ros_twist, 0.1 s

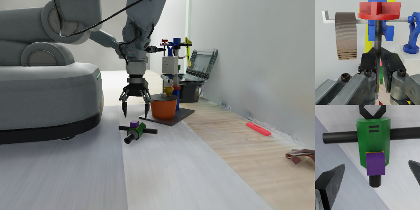R 177 -207 87, -6 -12 -99, 88 -47 1, 81. L 375 133 334, 71 -71 -2, -71 -71 0, 8. Camera 107 -903 331, 21 94 -27, 98 -22 0

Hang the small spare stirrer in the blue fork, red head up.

right_twist: {linear: {x: 0.000, y: 0.000, z: 0.000}, angular: {x: 0.00, y: 0.00, z: 0.00}}
right_gripper: {position: 0.082}
left_twist: {linear: {x: 0.012, y: -0.016, z: -0.016}, angular: {x: 0.00, y: 0.00, z: 0.00}}
left_gripper: {position: 0.000}
